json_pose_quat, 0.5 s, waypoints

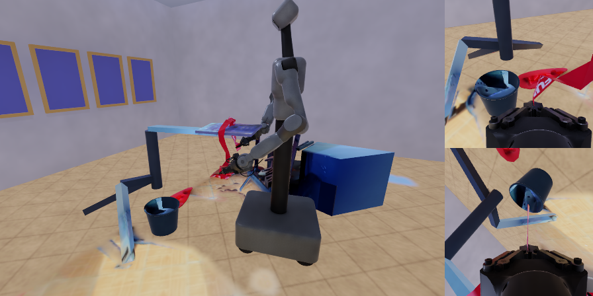R 385 -174 -218, 73 50 -47, -69 49 -54, 2. L 399 259 -281, 74 -44 -51, -52 -85 0, 2. Camera -22 1561 311, 28 -92 -29, -96 -29 -2
{"right": {"position": [0.385, -0.174, -0.218], "rotation": [0.515, -0.507, 0.691, -0.014], "gripper": 0.002}, "left": {"position": [0.399, 0.259, -0.281], "rotation": [0.132, 0.837, -0.235, 0.477], "gripper": 0.002}}

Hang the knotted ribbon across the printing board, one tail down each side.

{"right": {"position": [0.385, -0.173, -0.218], "rotation": [0.514, -0.507, 0.692, -0.014], "gripper": 0.055}, "left": {"gripper": 0.055}}
